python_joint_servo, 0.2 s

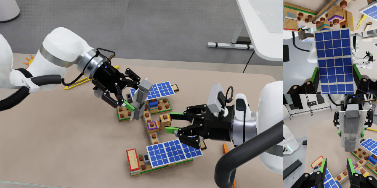R joints -101 48 138 -162 88 169 -122, 345 -91 200, 24 90 -36, 96 -28 -7, 50. L joints -30 9 12 -117 -68 96 -50, 424 15 193, -42 -82 -38, 89 -46 0, 72. Camera 7 -29 738, 63 5 -77, 8 -100 0
right.servo_j([-1.761, 0.839, 2.400, -2.822, 1.532, 2.944, -2.124])
right.gripper.move(0.050)
left.servo_j([-0.526, 0.150, 0.208, -2.039, -1.191, 1.667, -0.876])
left.gripper.move(0.072)

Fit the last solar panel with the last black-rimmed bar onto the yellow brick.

right.servo_j([-2.017, 0.889, 2.451, -2.904, 1.061, 2.697, -1.745])
left.gripper.move(0.032)
